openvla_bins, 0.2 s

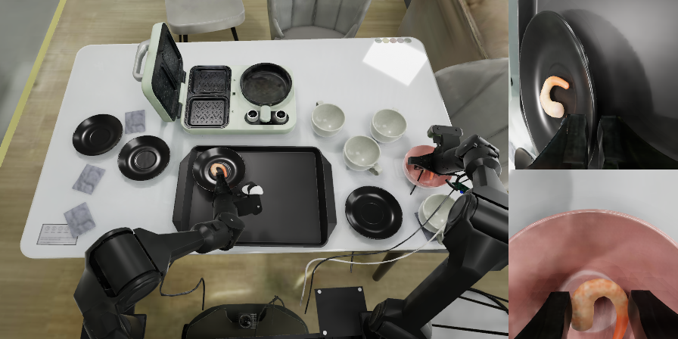R 490 -7 903, 4 13 99, 99 9 -6, 35. L -85 61 880, -12 -33 94, 14 93 35, 6. Camera 856, -1 -44 -90

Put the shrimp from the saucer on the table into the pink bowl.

128 128 128 128 128 128 95 128 128 128 128 128 128 0
